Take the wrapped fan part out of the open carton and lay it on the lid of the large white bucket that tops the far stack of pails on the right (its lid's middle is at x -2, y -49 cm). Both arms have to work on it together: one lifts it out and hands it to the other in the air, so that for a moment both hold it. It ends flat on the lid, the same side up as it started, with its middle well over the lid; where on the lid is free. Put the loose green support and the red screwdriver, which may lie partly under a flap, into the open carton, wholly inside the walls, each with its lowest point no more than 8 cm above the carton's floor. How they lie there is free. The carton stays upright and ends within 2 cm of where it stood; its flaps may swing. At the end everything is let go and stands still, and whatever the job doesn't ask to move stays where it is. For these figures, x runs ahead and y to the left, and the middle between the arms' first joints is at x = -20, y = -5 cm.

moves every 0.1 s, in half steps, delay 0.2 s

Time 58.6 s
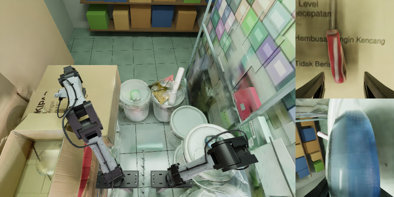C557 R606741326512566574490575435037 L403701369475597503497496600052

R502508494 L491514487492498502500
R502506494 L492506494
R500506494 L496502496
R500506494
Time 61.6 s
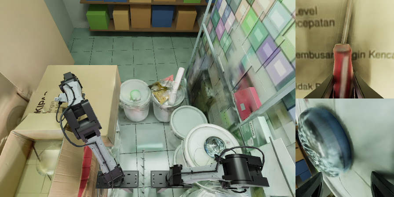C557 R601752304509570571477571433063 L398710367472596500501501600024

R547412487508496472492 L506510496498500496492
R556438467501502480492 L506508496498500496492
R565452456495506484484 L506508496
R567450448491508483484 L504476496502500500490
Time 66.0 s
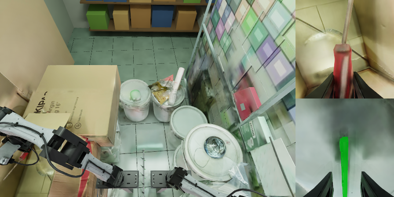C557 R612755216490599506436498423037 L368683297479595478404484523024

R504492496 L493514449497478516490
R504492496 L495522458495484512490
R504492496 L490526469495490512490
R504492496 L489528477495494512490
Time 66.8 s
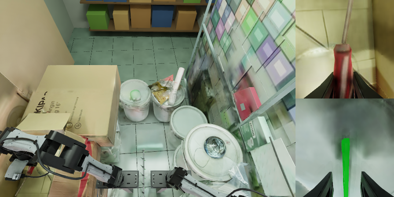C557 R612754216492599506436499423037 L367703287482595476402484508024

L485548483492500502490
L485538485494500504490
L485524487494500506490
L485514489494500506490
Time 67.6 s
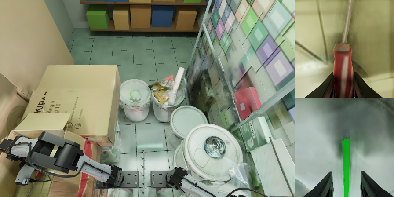C557 R613754216492600506436499423037 L367721285485596475401487508024

L482496495496500508490
L482500495496500508490
L484502495496500508490
L484498495496500508490
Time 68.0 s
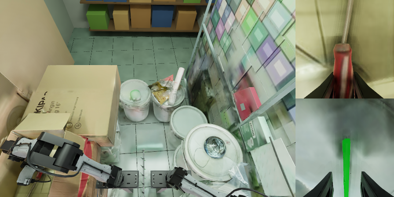C557 R613754216492600506436499423037 L367723285485596475401487508024

L484492495496500508490
L486490495496500508490
L486490495496500508490
L486490495496500506490
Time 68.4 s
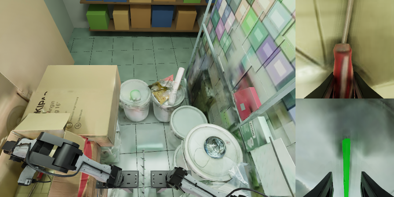C557 R613754216492600506436499423037 L367724285485596475401486508024

L486490495496500506490
L486490495496500508490
L486490495496500506490
L490490495496500504490
L492492496
L492492496
L492492496
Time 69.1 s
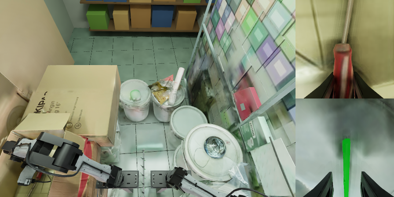C557 R613754216492600506436499423037 L366724285484595474401485508024

L492492498
L492492500
L494494502
L494494502
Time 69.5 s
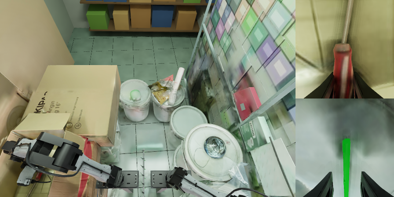C557 R613754216492600506436499423037 L366724284483595473401485508024

L494494502
L494494502
L494494502
L496496502
hold
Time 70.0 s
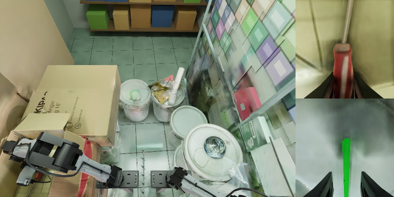C557 R613754216492600506436499423037 L365724284483595472402484508024

hold
hold
R502512496 L500498500500500500522
R503524490 L500498502500500500522
R503532490 L500500500500500500513
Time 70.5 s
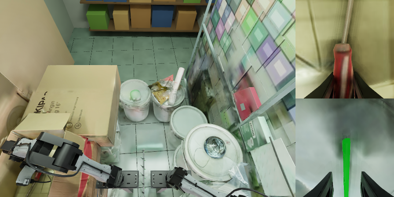C557 R613754216492600506436499423037 L365724284482595473402484508028

R500540492
R496548496 L504472502
R494552496504500504500 L506442504500500502500
R494544496 L500440506502500508500
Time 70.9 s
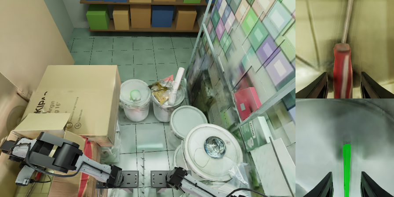C557 R614755215494600504436499423037 L365723284482595473402484508045

R494534496 L493422510503500514500
R494528496 L497404512503500514500
R496526496 L495416512503500512500
R494526496502500504493 L493412514503500514500
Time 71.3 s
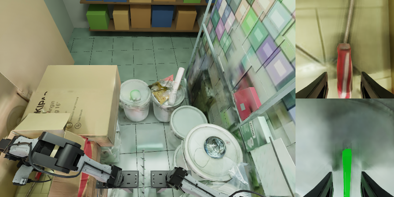C557 R614758215493600505436499423037 L366718284484595472401485508045

R496520496502500504493 L499410516503500512500
R500510494500500502486 L499424516503500512500
R498510498500500502486 L497412518503500516500
R494508500500500502486 L503406516503498514500
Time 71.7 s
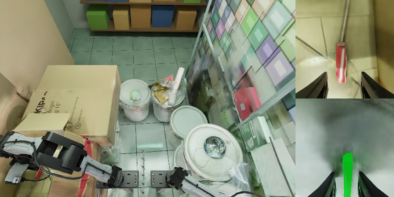C557 R614760215493600505436500423028 L366705284482594472402484508045

R492508502500500504488 L501420516503498512500
R492508502500500504491 L501414522505502516500
R490508501500500504493 L506412528505504512500
R490508501500500504494 L506426528505504510500
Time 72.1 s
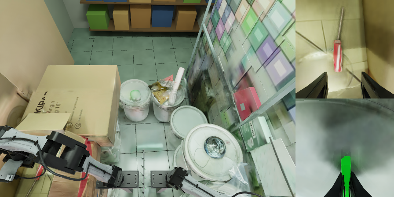C557 R615760215494600506436501423008 L366694285479594473402481508045

R490478501500500504495 L506432534507508512500
R492448502 L516442541509512511500
R494424500 L521444547510514509500
R514400509496498494492 L527444556512520507500
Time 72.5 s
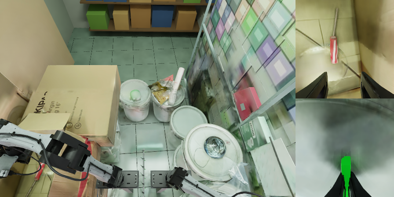C557 R614760215492599506436500423008 L366685288476593474403478511045

R535378516493498486492 L528450562514524505500
R543366517491498481492 L530458562516524503500
R542376543491498481492 L532468564516526503500
R534394562493498482492 L536474564516528501500
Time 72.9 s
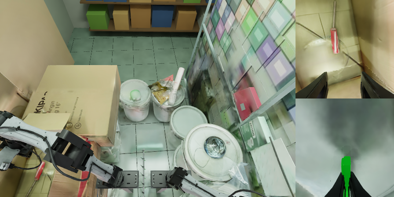C557 R610753217485599507438496422008 L369679294473594478404477519045

R524406574497498486492 L538480562516528501500
R517412579497498486492 L542486561516530499500
R513414581497500486492 L546494561516530497500
R509416581497500484492 L549500559514530495500
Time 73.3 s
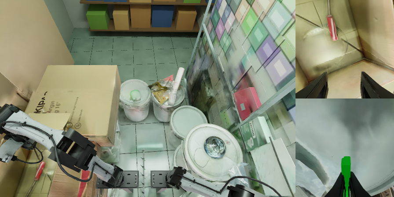C557 R614743226488599503441495419008 L372676303470594486408475529045

R505418580497500484492 L551504559514530493500
R499420582497500484492 L551504557514530493500
R497424582499500484492 L551502555514530495500
R491428584499500484492 L553500555514530495500
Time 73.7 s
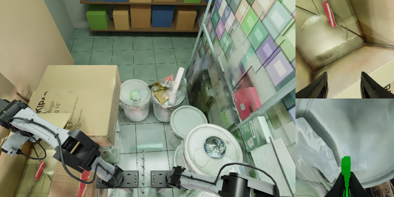C557 R614736237489599501444495417008 L376675309469595493411474539045

R485430583499500484492 L555500553512530495500
R481434583501500484492 L555500551512530495500
R477438581501500482492 L555502551514530495500
R469442580501500482492 L557502549514530495500
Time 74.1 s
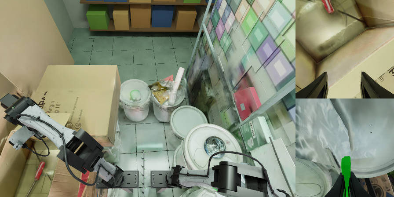C557 R610729251492600499447494415008 L382675317470596502418474550045

R467446578503500482492 L557502547512530493500
R465448578503500482492 L559502548512530493500
R459454578503500482492 L561502546514532493500
R457458576505500482492 L562502544514530495500
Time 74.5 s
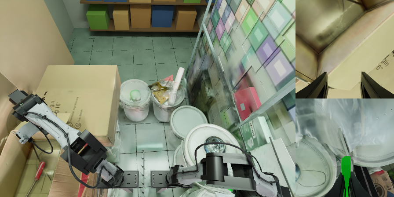C557 R604724263495600497451495413008 L388675324472596509425472560045

R456462573505500482492 L564500544514530495500
R453464575505500482492 L568502544512532493500
R453468575507498484492 L566504542512530493500
R455470575509498483492 L568504542512530493500
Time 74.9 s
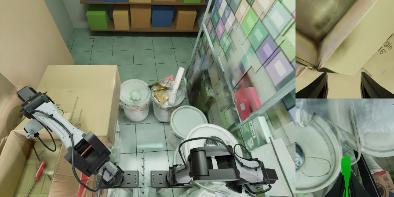C557 R597721274499600496454496411008 L395675329475595517433470568045

R455472577509498483492 L570502542514530493500
R455474577511498483492 L570502540515530491500
R461472580513498485492 L574502538515530491500
R463472582515498485492 L576504539513530491500
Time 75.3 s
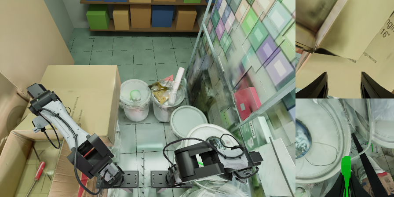C557 R589719286504600497460498408008 L402675335478595523442468575045

R465472582515498487492 L576504539513530491500
R465472584517498487492 L578504537513530491500
R467468584517498489492 L582504535513530489500
R469468580517498489492 L582504533513528489500
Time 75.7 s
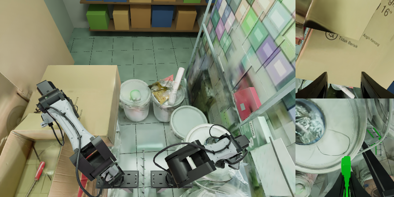C557 R584716298509600500467503406008 L410675341484594530452466581045

R471462582519498489492 L582502531513528489500
R475454587521500489492 L586504529513528489500
R481448589523500489492 L585504527513526487500
R479444591525500489492 L587504525511526487500
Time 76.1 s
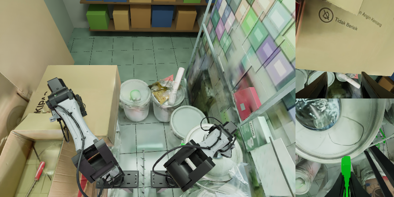C557 R579716309510599502473505404008 L419675345489593535461464585045

R471448588525498491492 L587506523511524487500
R467452584522498493492 L585506521511524487500
R461452584522498495492 L585504517509522485500
R457450582524498497492 L587504515507520482500
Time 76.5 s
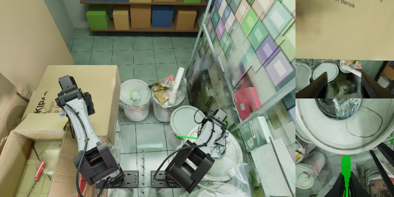C557 R573712323513599509479511403008 L430676351497592540473461588045

R455450579524498499492 L587506515507518482500
R447450575524498499492 L587506511507518482500
R441450575524498501492 L590506507505516482500
R440448571524498503492 L588504505505516482500
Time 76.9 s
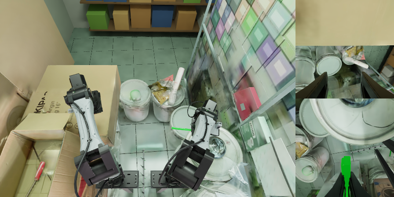C557 R566709334513598514485516403008 L441676354505591542481460589045

R438448566524498503492 L588504501505516480500
R432448564524496505492 L588506499503516480500
R430448560524496505492 L588506497503516480500
R427448556522498507492 L588506495501516480500
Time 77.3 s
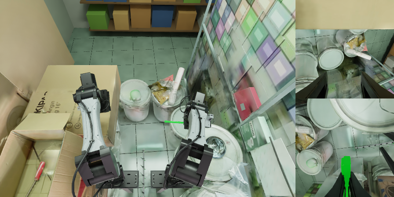C557 R556706344512597520490521403008 L451676356512590543487459590045

R421446551521498509492 L589506491501516480500
R423448548521498509492 L587506489501514480500
R419448541521498511492 L587508485499514480500
R416448537519496511492 L587508483499514480500
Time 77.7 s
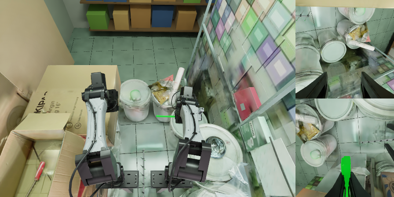C557 R544702352508596525495526404008 L462677357520588542493458591045

R416446535519496513492 L585510483499516480500
R414446531519496513492 L571516486497512482500
R412446525519496515492 L559524489497508484500
R413446521519496515492 L551528491497506486500
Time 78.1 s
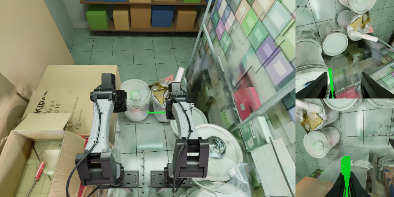C557 R532700356504595529499530404008 L473678357528587541498458591045

R411444519517496517492 L547534491495506488500
R413446515517496517492 L543534493495504490500
R419448511515498517492 L539534492493504490500
R438452506513500515492 L531534490493502490500
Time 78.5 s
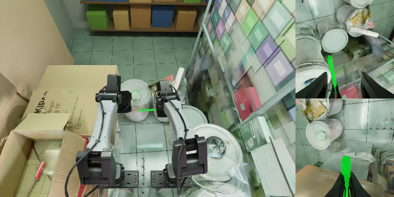C557 R518697359499594533502533406008 L478681359531586542500456590045

R460456506513502513492 L530542494492502492500
R478460505511502511492 L530546496490502491500
R486462505512502509492 L530546496490502493500
R488460505512500509492 L525538491490502493500
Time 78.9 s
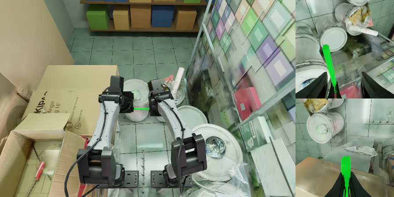C557 R510695359495594534502534406008 L481683360532585543499455589045

R488462505512500509492 L523534489492502494500
R486462505512500509492 L521534491492502494500
R488464503510500509492 L523538491490502493500
R490468501510500507492 L523538491490502493500
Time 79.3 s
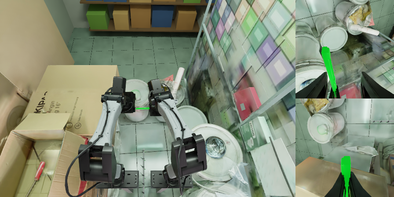C557 R510695360495594535502535406008 L483686361533585542499456590045

R492476500508498506492 L523536489492502496500
R494490498 L523534489492502496500
R496500498 L519530487492502496500
R498504498 L515526485492502496500
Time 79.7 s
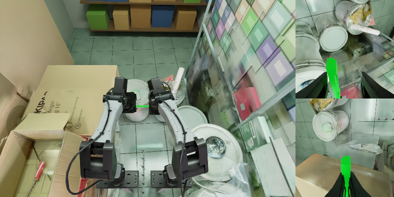C557 R509690361493592539500539408008 L484689363533584542499456590045

L513524485492502496500
R500504498 L513522485492502496500
R500504498 L513522485492502496493
R502504498 L515522485492502496493
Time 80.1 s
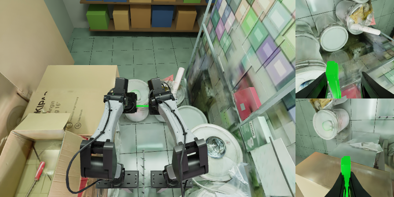C557 R509690361492591540500540408008 L485690363534585541499456590045

R502504498 L513516489494502496486
R502504498 L508510492496500496486
R502504498 L506504496498500496486
R502504498 L506500496498500498486
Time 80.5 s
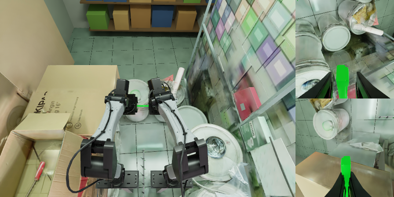C557 R509690361492591540500540408008 L485692362534586539499459591029

R502504498 L506498498500502498487
R502504498 L504498500500502498490
R502504498 L502498498500502498493
R502504498 L502500498500502498494
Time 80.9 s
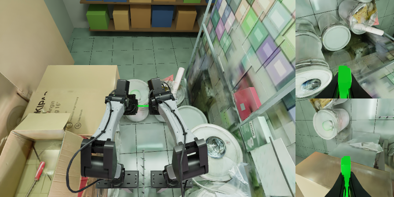C557 R509690361492591540501540408008 L486693361534585539499459591009

R502504498 L502500498500502498495
R502504498 L502500498500502498495
R500504498
R500504498
R502504498
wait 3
L502496500
L502496500
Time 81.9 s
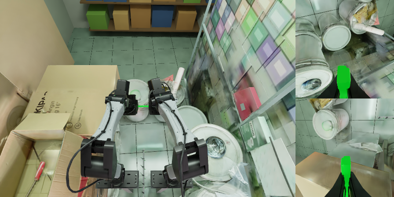C557 R509690360492592539501540408008 L486693361535586539499459591008

L502496500
L502496500
L502496500
L504496500
L504496500
R498500500498500500537
R498500500498500500537
R500500500498500500522 L496498502
L488502503500494506493
L486502503500492508493
L488502503500492508493
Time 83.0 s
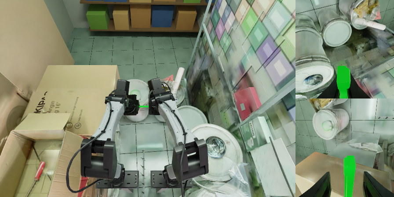C557 R509690360492592539501540408043 L488692361539584537501459591008

L488502505500492506493
L490500503500494506493
R512474493 L492498504
R525448481 L496498504
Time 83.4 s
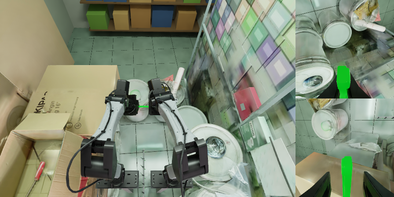C557 R509691360492592538501539408043 L487693361537585538500459591008

R527432484508500500500 L500496504
R537418490514500503500 L472486506502492500493
R545418489514498501500 L443478509500488500493
R549424487512498501500 L425470512502484498493
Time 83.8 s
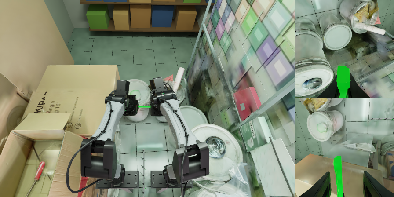C557 R512687356493594534501534406043 L486693360535586537499460592008

R555434489510496501500 L419462511504486498493
R561440490510496501500 L422464505504488500493
R565446492510494501500 L426462504506490498493
R540458494512492501500 L428460500506490498493
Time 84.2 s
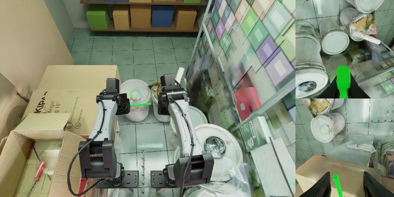C557 R521678353493593535498535406043 L473691361529588538488463592008

R516468499512490501500 L426460494506490496493
R500476500510492501500 L428460492506490496493
R500478500508496500500 L431460488508490496493
R502478500508498498500 L431460484508490496493
